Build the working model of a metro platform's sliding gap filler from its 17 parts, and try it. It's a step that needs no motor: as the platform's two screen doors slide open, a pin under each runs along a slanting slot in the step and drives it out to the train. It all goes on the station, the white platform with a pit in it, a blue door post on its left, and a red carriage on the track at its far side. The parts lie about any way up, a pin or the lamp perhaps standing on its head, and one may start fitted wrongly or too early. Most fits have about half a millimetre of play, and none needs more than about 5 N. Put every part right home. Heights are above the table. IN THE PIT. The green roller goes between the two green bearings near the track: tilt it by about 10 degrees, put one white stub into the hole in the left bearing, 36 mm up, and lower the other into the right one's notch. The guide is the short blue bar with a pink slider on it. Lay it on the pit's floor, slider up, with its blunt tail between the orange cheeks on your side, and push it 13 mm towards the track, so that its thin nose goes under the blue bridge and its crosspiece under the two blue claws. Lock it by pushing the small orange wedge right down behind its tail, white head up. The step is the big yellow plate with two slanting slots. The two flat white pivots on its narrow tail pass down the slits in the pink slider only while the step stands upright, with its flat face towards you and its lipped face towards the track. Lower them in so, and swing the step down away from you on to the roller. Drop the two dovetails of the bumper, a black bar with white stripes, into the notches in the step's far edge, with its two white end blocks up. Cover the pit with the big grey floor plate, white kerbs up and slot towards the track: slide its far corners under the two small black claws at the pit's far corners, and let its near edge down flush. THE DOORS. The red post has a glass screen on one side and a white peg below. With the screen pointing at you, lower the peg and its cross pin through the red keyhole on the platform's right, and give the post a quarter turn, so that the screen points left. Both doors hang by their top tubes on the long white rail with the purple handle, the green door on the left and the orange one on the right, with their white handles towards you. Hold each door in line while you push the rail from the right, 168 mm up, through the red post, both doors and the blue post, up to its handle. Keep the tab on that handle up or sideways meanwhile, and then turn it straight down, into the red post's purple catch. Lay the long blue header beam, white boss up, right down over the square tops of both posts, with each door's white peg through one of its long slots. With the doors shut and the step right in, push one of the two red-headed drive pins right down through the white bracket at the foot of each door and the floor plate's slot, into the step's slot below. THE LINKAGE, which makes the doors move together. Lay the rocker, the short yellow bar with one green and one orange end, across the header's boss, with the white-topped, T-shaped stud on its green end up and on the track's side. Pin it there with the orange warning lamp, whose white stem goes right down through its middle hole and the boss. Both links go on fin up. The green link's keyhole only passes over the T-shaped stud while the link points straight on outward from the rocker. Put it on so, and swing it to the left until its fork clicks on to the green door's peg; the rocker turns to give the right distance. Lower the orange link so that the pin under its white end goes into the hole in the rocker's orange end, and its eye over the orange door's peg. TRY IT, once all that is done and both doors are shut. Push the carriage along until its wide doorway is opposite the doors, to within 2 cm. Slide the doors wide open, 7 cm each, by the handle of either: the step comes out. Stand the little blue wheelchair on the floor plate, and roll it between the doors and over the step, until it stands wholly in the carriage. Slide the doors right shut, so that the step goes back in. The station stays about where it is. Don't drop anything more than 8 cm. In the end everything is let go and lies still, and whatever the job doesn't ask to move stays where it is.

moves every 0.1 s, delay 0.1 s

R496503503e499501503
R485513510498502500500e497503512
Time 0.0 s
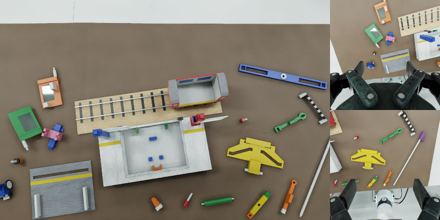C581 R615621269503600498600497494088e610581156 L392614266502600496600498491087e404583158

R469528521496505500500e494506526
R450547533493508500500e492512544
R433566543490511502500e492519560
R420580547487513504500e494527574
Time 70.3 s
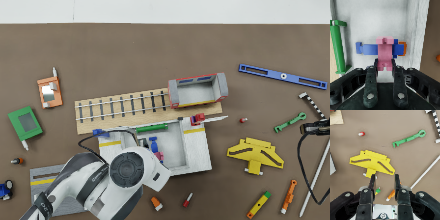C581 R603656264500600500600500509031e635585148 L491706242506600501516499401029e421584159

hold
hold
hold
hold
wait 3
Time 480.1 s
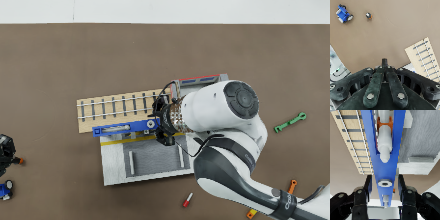C581 R494673268452588496513503401043e618602196 L406657243500600500537500593000e395583124

R500498499
R500498499
R500498499
R500498499
R501498499
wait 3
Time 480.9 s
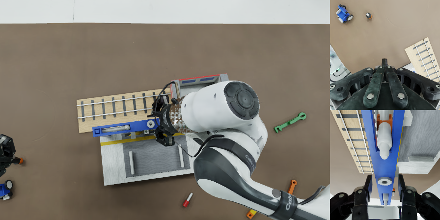C581 R494672268451587496513503401042e618602196 L406657243500600500537500593000e395583124

hold
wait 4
R504492500
R508483501
R512471501
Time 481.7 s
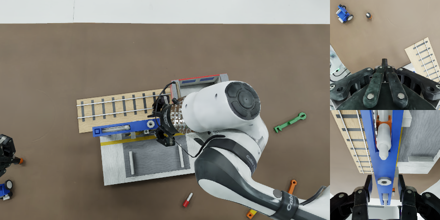C581 R494671268451587496513503401042e619602196 L406657243500600500537500593000e395583124

R515462501
R523468502500500497500
R530477503499499494500
R544490504499499490500
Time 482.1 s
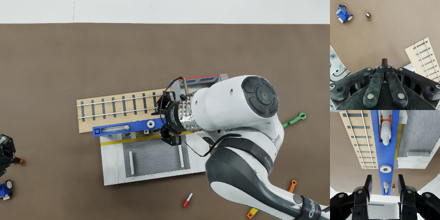C581 R499662269451587496513503401042e623601194 L406657243500600500537500593000e395583124

R556497506499498486500
R556500506500498486460
R552500506501498486460
R536507503502498490460
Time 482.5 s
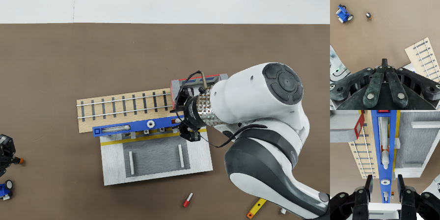C581 R512662271459591494513499401033e626600191 L406657243500600500537500593000e395583124

R522515501502498492476
R512520499502497494492
R508525499502497495500
R506519501503498496500
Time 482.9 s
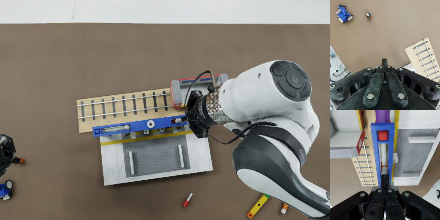C581 R519666271463593493513498401001e627599190 L406657243500600500537500593000e395583124

R505512503503498497500
R504506503503498497500
R504503504503498497500
R504502504503498497500
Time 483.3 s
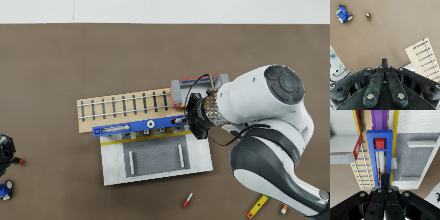C581 R519669270464593493513498401001e627599190 L406657243500600500537500593000e395583124

R504502504503498497500
R504502504503499497500
R502501503502500498500
hold
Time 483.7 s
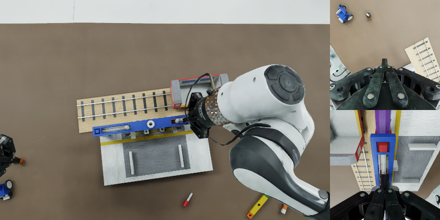C581 R520670271465594494515500401001e627598189 L406657243500600500537500593000e395583124

hold
R497499498
R497499498
R498499498
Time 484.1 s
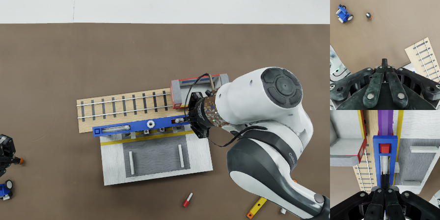C581 R520670272468595496515501401001e625597188 L406657243500600500537500593000e395583124

R498499499
R498499499
hold
hold
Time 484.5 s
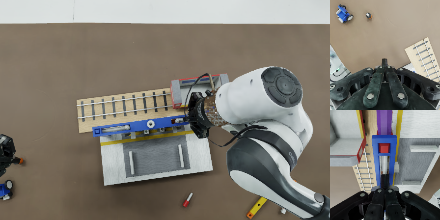C581 R520670272467594496514500401001e625597188 L406657243500600500537500593000e395583124

hold
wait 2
R495499499
R490499499
R488499498
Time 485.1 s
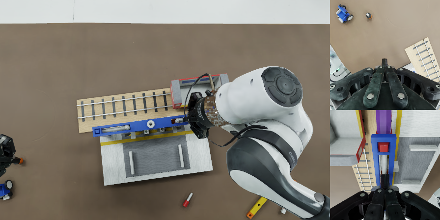C581 R520670271466594495514500401001e625597188 L406657243500600500537500593000e395583124

R487499499
R488499500
R489499501
R492500501
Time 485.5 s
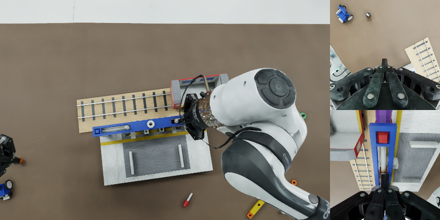C581 R516669271466594495516501401001e623597189 L406657243500600500537500593000e395583124

R494500501
R496500501
R497500501
R497500501
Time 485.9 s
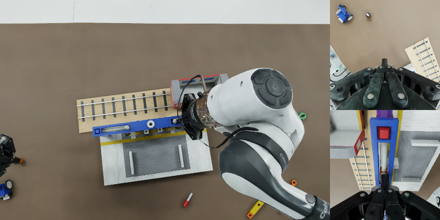C581 R516669271466594495516501401001e623597189 L406657243500600500537500593000e395583124

R497500501
R497500501
R498500500
hold
hold
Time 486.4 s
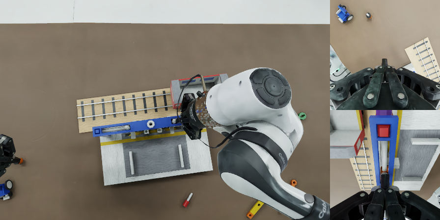C581 R515669271466594495514500401001e622597189 L406657243500600500537500593000e395583124

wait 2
R507492500
R513483500
R525471501500499498500
R536462500500499496500
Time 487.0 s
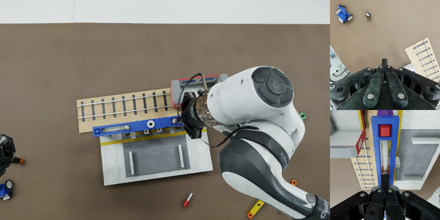C581 R516668272466594496514500401001e623597189 L406657243500600500537500593000e395583124

R554467501501500489500
R568477501502500482500
R580493502503500475537
R587504504505500470537
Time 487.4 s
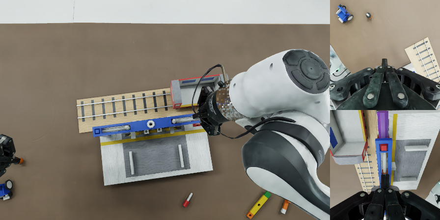C581 R531659273475596493512496401002e625595185 L406657243500600500537500593000e395583124

R589517504506500468536
R589527505506501468523
R584544504506500470510
R579557502505500471500
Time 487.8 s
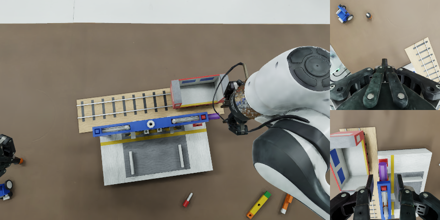C581 R553665276499600496508497400038e624593182 L406657243500600500537500593000e395583124

R570568500505499475500
R560574501505499478500
R548569501505500483500
R538562500504500486500
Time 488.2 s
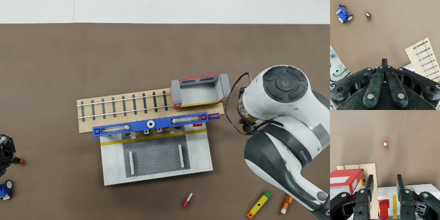C581 R568683276516599498508497400038e624592181 L406657243500600500537500593000e395583124

R527545500504500490500
R519532501503500494500
R513518502503499496500
R509510503503499497500
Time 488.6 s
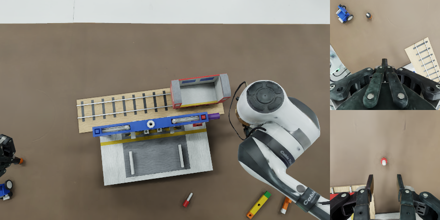C581 R575698276524597499507497400038e623593183 L406657243500600500537500593000e395583124

R508505503502499498500
R507503503502500498500
R507503503
R507503503
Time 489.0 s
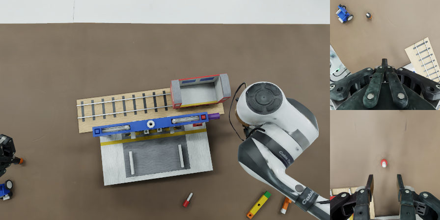C581 R575698276524597500508498400038e623593183 L406657243500600500537500593000e395583124

R506503502
R504503501
R502502500
hold
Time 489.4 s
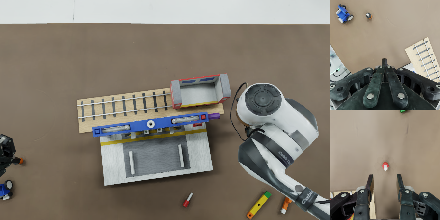C581 R576699276526597501508499400038e623593183 L406657243500600500537500593000e395583124

hold
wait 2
R504511500
R507522500
R509530499
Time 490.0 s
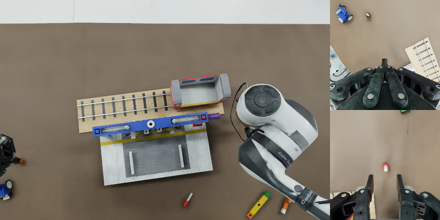C581 R577700277526597502508500400038e624594184 L406657243500600500537500593000e395583124

R508534499
R504528499
R501522500
R499512501
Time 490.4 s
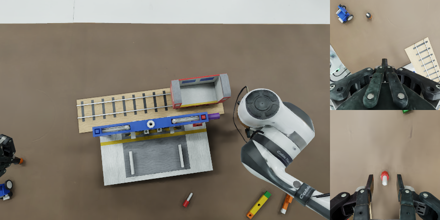C581 R580710276525597501508499400038e626596186 L406657243500600500537500593000e395583124

R498505501
R498500501
R499498501
R499498502
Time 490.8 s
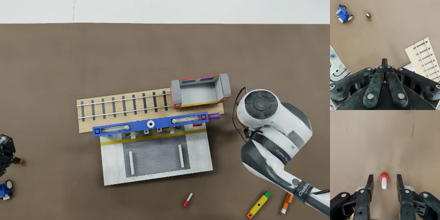C581 R580712276525597501508499400038e627597187 L406657243500600500537500593000e395583124

R500498502
R500498502
R501498502
R501498502
R501497502
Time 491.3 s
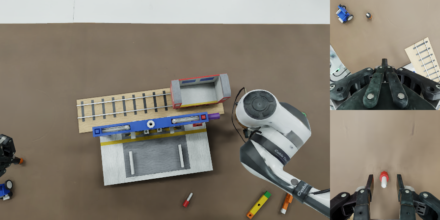C581 R579712276525597501508499400038e627597187 L406657243500600500537500593000e395583124

R501498501
R501498500
R502499499
R502499499
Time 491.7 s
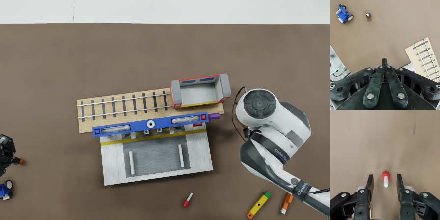C581 R579712277525597501508499400038e626597188 L406657243500600500537500593000e395583124

R502499499500500499463
R502499499500500499463
R501499499500500499464
R501499499500500499481
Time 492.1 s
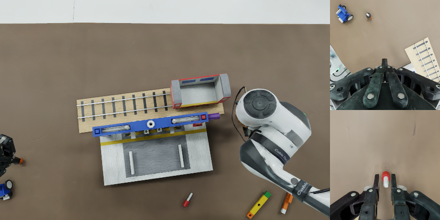C581 R579712277525597501508499400014e626597188 L406657243500600500537500593000e395583124

R501499499500500499492
R501499499500500499492
R501499499500500499492
R501499499
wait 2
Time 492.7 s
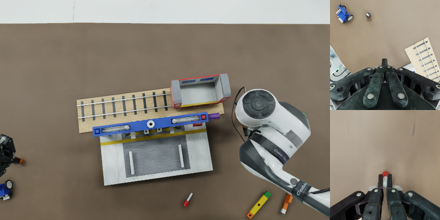C581 R579712276526597501508499400008e626597188 L406657243500600500537500593000e395583124

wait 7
R500491500
R500482500
R497464498499500502492 L510498498502507499529
R493449495497500504492 L520497497504514497529
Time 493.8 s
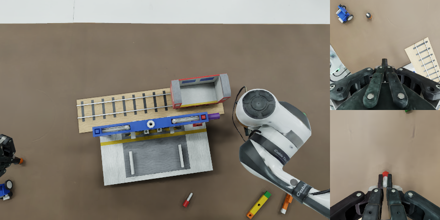C581 R580710277527596502507500400008e625596186 L406656243500600500537500593000e395583124

R481435488492500509492 L539494494507527495528
R473427483488500513492 L555492489510537493515
R464427480485499517492 L567490484513544491500
R457430479483499520492 L572490478515547490500
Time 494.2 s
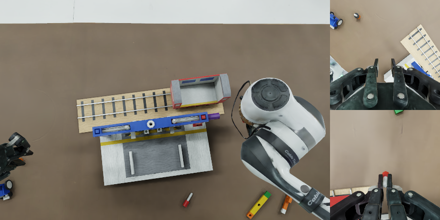C581 R575692275522597496505495400008e623592182 L416655245502600504560495580029e394583124

R452438477481499524492 L572490475517548491500
R448444476479500527492 L571490474518548492500
R442453476477500530492 L570491474519548494500
R436461476475500532492 L570491474519547495500
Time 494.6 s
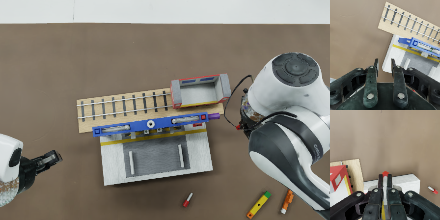C581 R563673267507598481505480402008e622592181 L436652243512598516590482540029e388585119

R431470476474500535492 L570492475520547496500
R429476476473500537492 L569492475521546497500
R429481476473501537492 L568491476522546499500
R430482475472502537492 L566491476524545500500
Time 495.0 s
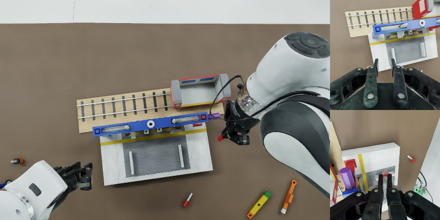C581 R546665259484591462511463408008e624596187 L457649239523594527597479490029e382587118

R430482474472503537492 L564490476525544502500
R429482475473504537492 L562491477527543504500
R430483477474505537492 L557492479527540505500
R431485476474505536492 L553492481526537506500
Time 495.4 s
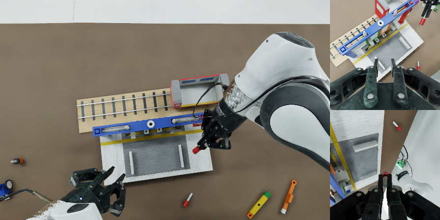C581 R528663251460572443522448418008e628605196 L478645235534587536582491444029e379587121

R439486478476505533492 L544505490520528505500
R446485481478505531492 L537517500515520504500
R459483487482504526492 L527525507509511502500
R470481492486504523492 L520527511505505501500
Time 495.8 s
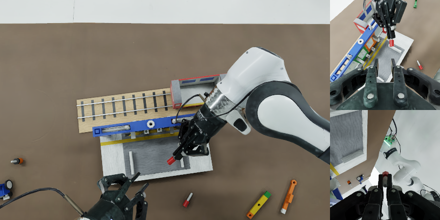C581 R511664244444549433532438428008e632615203 L492646233542581542563508423029e379586124

R481480497490503518492 L512520508502502501500
R489479501494503515492 L505510504
R493480503496502513492 L501502501
R495480504496502512492 L500497500
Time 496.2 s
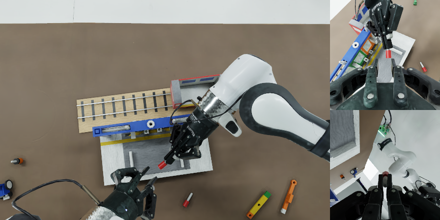C581 R506664241440540431536436432008e633620207 L496652235541581542561510421029e384584128

R495481504496502511492 L500496500
R496482504496502511492 L500496500
R498485504497502510492 L499496500
R500490503497501507492 L499497499
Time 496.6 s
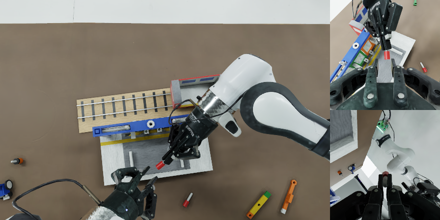C581 R505662242438536431538437432008e633621207 L496652235541580543561510421029e384584129

R502494502498501505492 L498498499
R501498500 L498499498
L498499498
R499502497 L498499498
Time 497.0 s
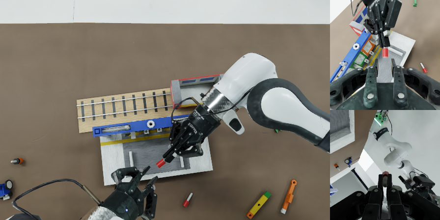C581 R505659243434530431542438433008e636624208 L496652236542580543561511421029e384584128

R499502497 L498499498
R499502498 L498500498
R500502499 L498501498
R501503500 L498502498
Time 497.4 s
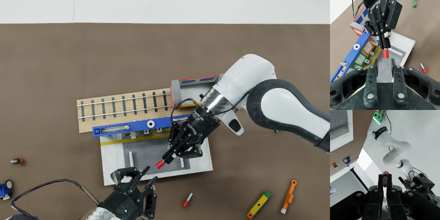C581 R505659242434530430542438434008e636624208 L496651236542580543561511421029e384584128

R501503501 L499503498
R501503501 L499503498
R501503501 L499502498
R501503501 L499501499
R501503501
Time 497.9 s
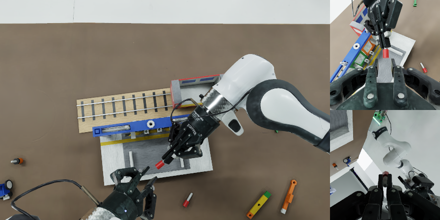C581 R505659242434530431542438434008e636624208 L496651235542580543561511421029e384584128

R501503501
R501503501
R501503500
hold
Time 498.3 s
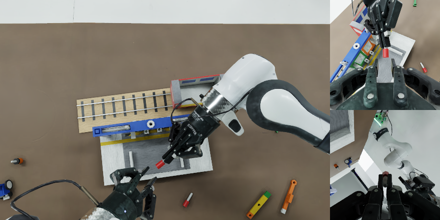C581 R505659242435532431541438433008e636623207 L496651235542580543561511421029e384584128

hold
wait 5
L506509503501500499500
L512517507
L515523511502500499500
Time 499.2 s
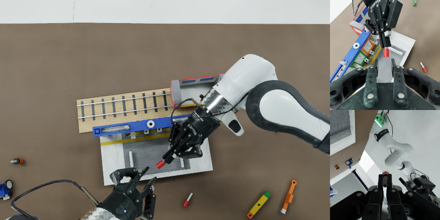C581 R505660242435532431541438433008e636623207 L496652235542580543560511421029e384584129

L519527515
L518526517
L517522517
L513515515
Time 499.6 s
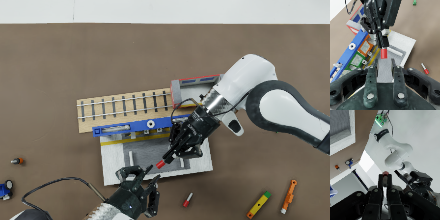C581 R505660242435532431541438433008e636623207 L499659236543579543560511421029e387583131

L510509513
L509504511
L508501510
L508501510
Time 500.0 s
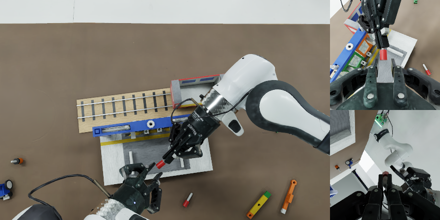C581 R505660242435532431541438433008e636623207 L499660237543580543560511421029e390582132

L508501510
L507502510
L506502509
L504501507
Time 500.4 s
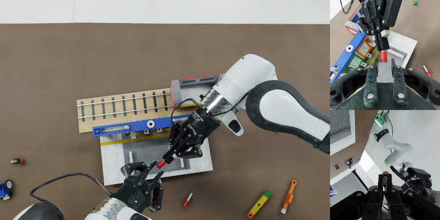C581 R505660242435532431541438433008e636623207 L500661238543579544560511421029e391582133

L502500504
hold
L498498500
L497498498
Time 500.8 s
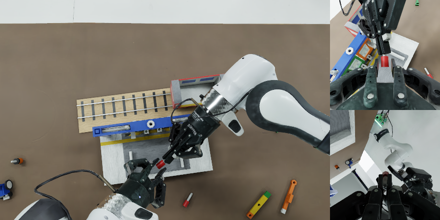C581 R505660242435532431541438433008e636623207 L502661240543579544561511421029e393582135

L497499498
L498499497
L498499497
L498499497
L498499497
L498499497
L498499497
L498499497
L498499497
L498500497
L498502497
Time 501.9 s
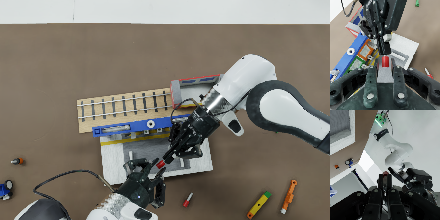C581 R505660242435532431541438433008e636623207 L502660240543579545561512421029e393582135

L498502498
L498502498
hold
hold
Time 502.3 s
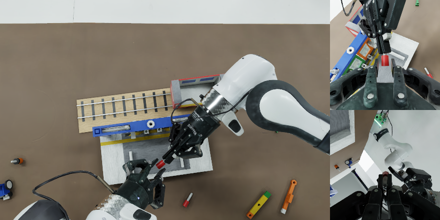C581 R505660242435531431541438433008e636623207 L501661240543579544561512421029e392582134

hold
hold
hold
L500500500500499500471
L500500500500499500471
